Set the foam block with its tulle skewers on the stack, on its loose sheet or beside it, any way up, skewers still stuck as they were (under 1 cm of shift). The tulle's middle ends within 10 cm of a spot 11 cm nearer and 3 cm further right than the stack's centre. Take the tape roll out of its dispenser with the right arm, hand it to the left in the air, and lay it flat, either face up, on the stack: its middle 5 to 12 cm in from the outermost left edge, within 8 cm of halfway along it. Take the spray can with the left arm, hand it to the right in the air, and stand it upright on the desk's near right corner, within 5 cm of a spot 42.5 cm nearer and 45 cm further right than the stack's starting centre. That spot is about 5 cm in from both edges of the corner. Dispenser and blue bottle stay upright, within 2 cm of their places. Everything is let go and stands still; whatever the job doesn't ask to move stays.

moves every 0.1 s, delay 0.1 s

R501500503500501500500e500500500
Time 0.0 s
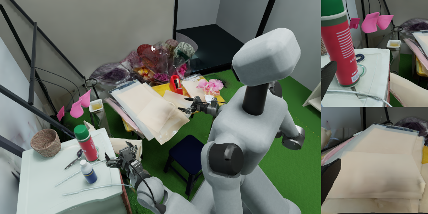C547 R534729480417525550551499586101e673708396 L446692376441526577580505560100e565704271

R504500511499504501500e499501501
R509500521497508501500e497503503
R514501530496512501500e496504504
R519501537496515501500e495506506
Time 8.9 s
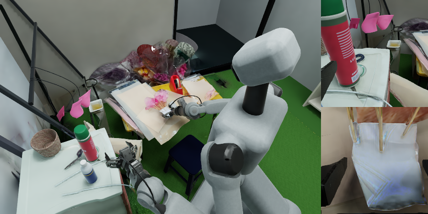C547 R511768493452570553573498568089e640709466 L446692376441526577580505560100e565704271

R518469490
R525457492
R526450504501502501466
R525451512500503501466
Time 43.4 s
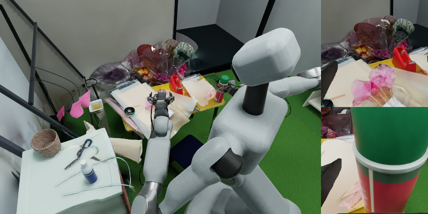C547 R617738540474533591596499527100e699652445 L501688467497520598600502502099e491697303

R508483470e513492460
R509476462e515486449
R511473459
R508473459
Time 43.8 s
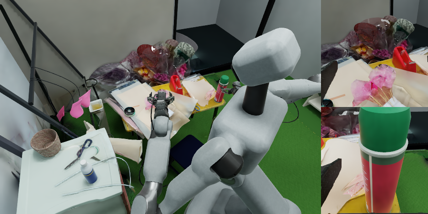C547 R622729526475533591596499527100e703647430 L501688467497520598600502502099e491697303

R505485475
R500496491e501497487
R499499499e501503493
hold
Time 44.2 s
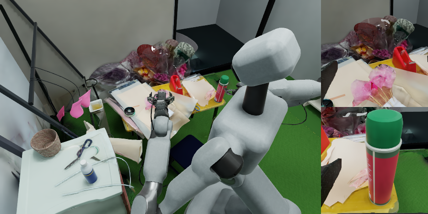C547 R624725520475533591596499527100e705642421 L501688467497520598600502502099e491697303

hold
hold
hold
hold
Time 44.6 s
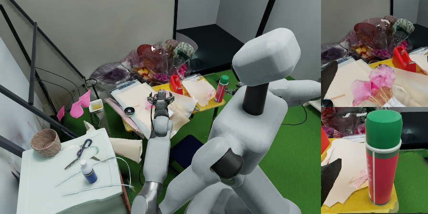C547 R624725520475533591596499527100e705642421 L501688467497520598600502502099e491697303

hold
hold
hold
hold
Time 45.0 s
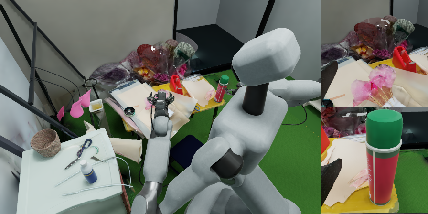C547 R623725520475533591596499527100e705642421 L501688467497520598600502502099e491697303

hold
hold
hold
hold
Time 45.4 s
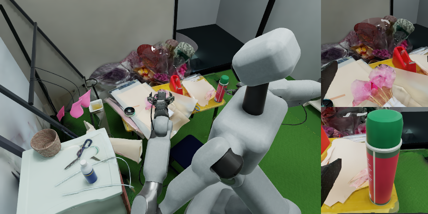C547 R623725520475534591596499527100e705642421 L501688467497520598600502502099e491697303

done
